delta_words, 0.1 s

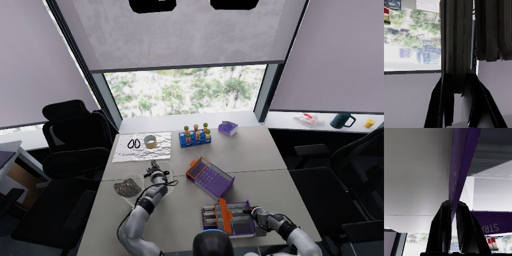R 270 942 315, -4 89 46, -100 -1 -7, 5. L -209 767 476, -33 40 85, -93 2 -37, 7. Camera 1020, -2 72 69, 100 3 0

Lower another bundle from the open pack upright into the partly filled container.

R right 0 close 5 L left 6 down 16 near 3 tipaway 1 tipright 2 close 7
